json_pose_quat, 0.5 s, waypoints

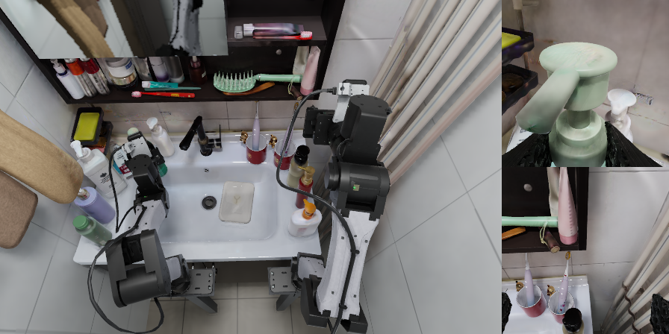R 265 -222 483, 93 -8 -37, -9 -100 0, 94. L 381 313 233, 91 40 -8, 41 -91 6, 34. Camera -160 -32 946, 53 -1 -85, -2 -100 -1
{"right": {"position": [0.265, -0.222, 0.483], "rotation": [0.025, 0.827, -0.038, 0.561], "gripper": 0.094}, "left": {"position": [0.381, 0.313, 0.233], "rotation": [0.121, -0.716, -0.172, -0.666], "gripper": 0.034}}

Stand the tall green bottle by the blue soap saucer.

{"right": {"rotation": [0.024, 0.826, -0.037, 0.561]}, "left": {"position": [0.463, 0.376, 0.229], "rotation": [0.102, -0.717, -0.130, -0.677], "gripper": 0.024}}
